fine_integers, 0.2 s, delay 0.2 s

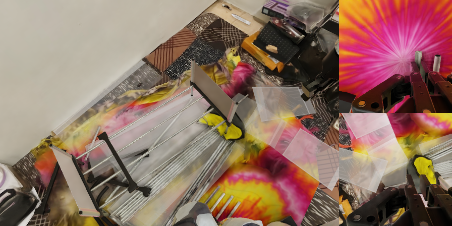R 346 -467 381, -1 -1 -100, 2 100 -1, 16. L 130 -130 19, 0 0 -100, 93 37 0, 8. Camera 242 11 890, 40 -20 -90, -44 -90 0
34648,-46660,38095,-237,-31323,101,1555,13022,-13008,1948,-17665,-25978,-13,792

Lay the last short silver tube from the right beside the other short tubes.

34649,-46672,38096,-234,-31319,115,1579,13030,-13427,1544,-17651,-25997,23,0
